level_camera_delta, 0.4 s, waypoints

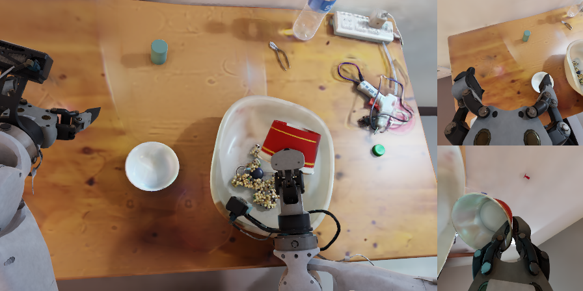R 252 665 248, -12 -20 97, -41 -88 -23, 5. L -151 634 306, 19 58 79, 97 -2 -22, 121. Camera 874, 17 92 35, 98 -18 0

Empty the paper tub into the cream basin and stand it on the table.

R461491517506500499498
